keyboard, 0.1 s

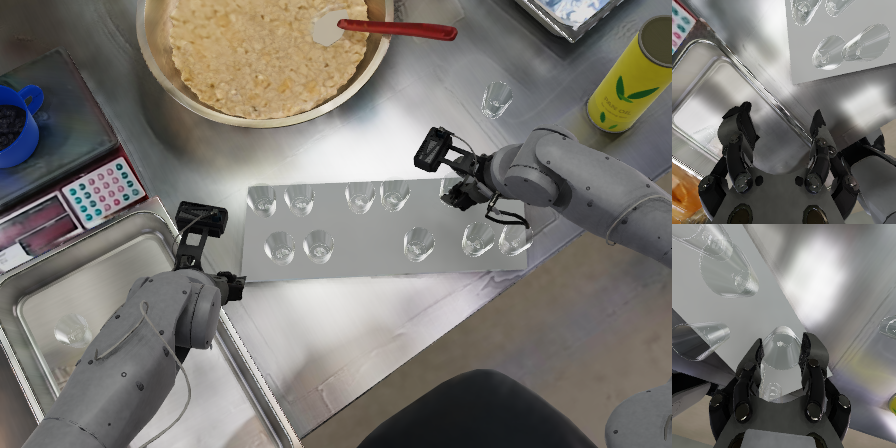R 205 1124 432, -37 90 21, 50 0 87, 51. L -187 1041 250, 2 92 40, 99 4 -15, 75. Camera 1194, 0 95 31, 100 0 0

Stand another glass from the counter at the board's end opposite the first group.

R> f3 x41 L> a2
